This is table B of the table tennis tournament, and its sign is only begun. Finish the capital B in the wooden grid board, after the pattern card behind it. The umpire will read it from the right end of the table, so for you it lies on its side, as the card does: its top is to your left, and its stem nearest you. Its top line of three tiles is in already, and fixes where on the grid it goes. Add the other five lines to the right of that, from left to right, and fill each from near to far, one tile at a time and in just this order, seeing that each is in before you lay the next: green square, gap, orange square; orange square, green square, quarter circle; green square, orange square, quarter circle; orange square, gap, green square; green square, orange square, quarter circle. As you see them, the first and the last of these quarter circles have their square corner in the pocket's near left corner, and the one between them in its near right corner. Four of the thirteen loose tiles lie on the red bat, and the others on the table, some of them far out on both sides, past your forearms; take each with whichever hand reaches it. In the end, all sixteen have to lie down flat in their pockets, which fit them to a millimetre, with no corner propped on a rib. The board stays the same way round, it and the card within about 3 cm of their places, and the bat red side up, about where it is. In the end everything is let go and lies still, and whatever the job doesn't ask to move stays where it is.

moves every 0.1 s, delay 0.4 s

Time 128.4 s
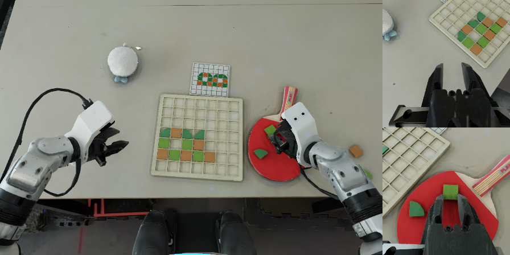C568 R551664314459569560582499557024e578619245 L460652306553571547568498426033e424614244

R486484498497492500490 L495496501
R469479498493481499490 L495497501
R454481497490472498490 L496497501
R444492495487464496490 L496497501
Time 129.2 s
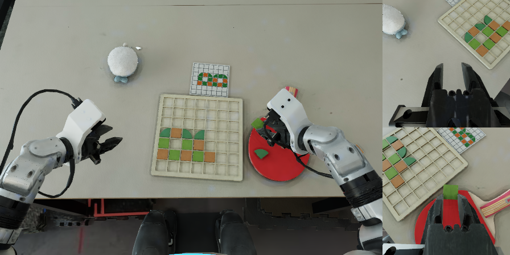C568 R539655315446571545565501576024e575614253 L458651307552568551571499429033e423614242

R473521497494477492490 L497497501
R486517498497486494490 L498498501
R492511500499492496490 L498499500
R497504501500496498490
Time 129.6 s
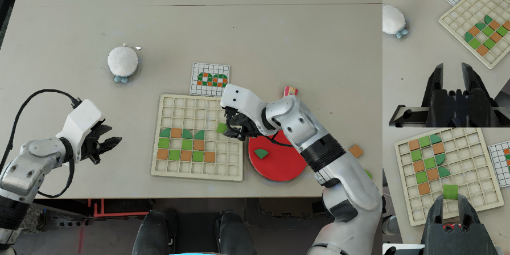C568 R519657313440579509526509596024e563613268 L457650307552568551571499429033e423613242

R496500501
R497498501
R496497500
R496497500
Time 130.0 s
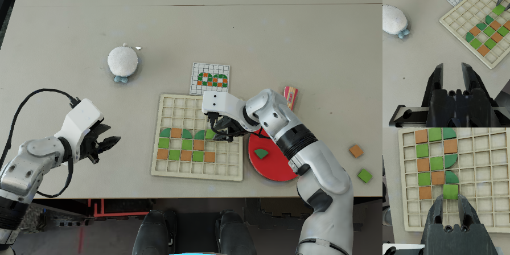C568 R514663312444583497512512599024e555614273 L457650307551568552571500430033e423613242

R495497500
R496498501
R496498501
R496497501
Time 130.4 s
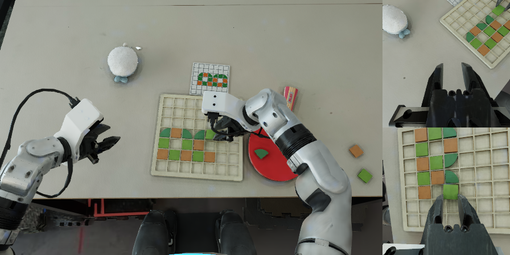C568 R514663312444583496511512599024e554614273 L456650307551568552571500430033e423613242

R496497501
R496497500
R496497500
R496497500
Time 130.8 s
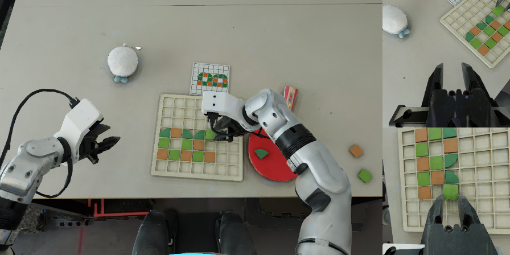C568 R514663312444583496511512599024e554614273 L456650307551568552571500430033e423613242

R497498501
R497498501
R497498501
R496497500
R496498500
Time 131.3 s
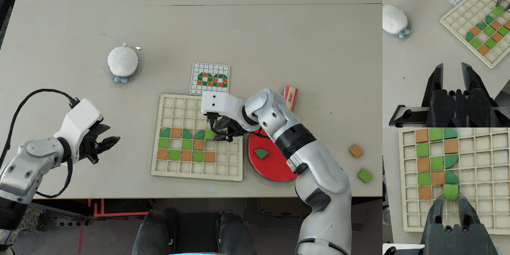C568 R514663312444583496511512599024e554614273 L456650307551568552571500430033e423613242

R498500501501496499490
R501502503500493500490
R501504502500494500490
R499504502500496500490
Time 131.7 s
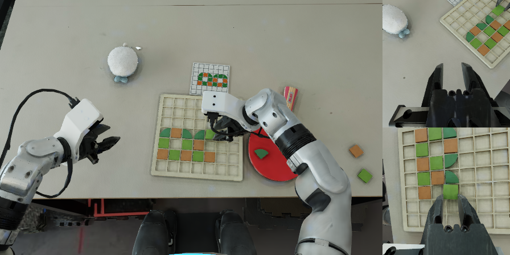C568 R514663312444583496511512599024e554614273 L456650307551568552571500430033e423613242

R498505501
R498508500
R498504500
R498501499
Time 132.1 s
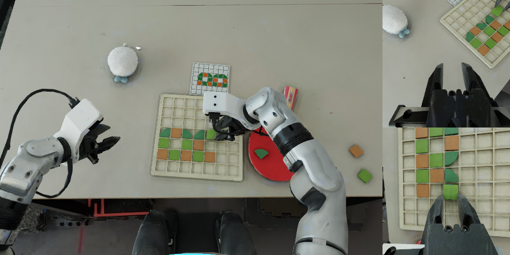C568 R515664313444582493506512599024e552615274 L456650307551568552571500430033e423613242

R497500499
R497500499
R498500499
R497500499
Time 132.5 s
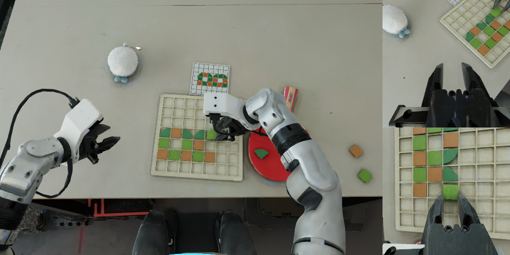C568 R515666313444582493506512599024e551616274 L456650307551568552571500430033e423613242

R497500499
R497500499
R497500499
R498500499
R498500499
R498500499
R498500500
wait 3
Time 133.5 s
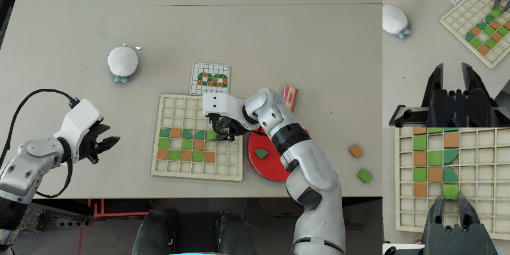C568 R515666313444583493505512599024e550615274 L456650307551568552571500430033e423613242

hold
hold
hold
hold
R497500501
